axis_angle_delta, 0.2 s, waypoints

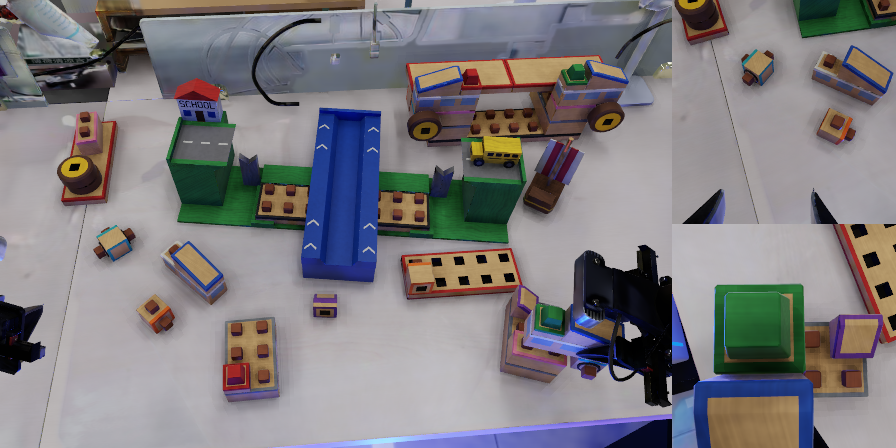R 246 -293 117, 14 49 -86, 97 -26 1, 31. L 258 315 176, 67 -19 -71, -26 -96 1, 42. Camera -2 0 710, 56 -2 -83, -2 -100 1

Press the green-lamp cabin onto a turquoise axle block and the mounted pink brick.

right position: 0.0 0.1 -0.1; rotation: 0.29 0.77 -0.57 0.5; gripper: 0.0
left position: -0.1 0.1 -0.1; rotation: 0.83 0.34 -0.44 0.6; gripper: 4.4
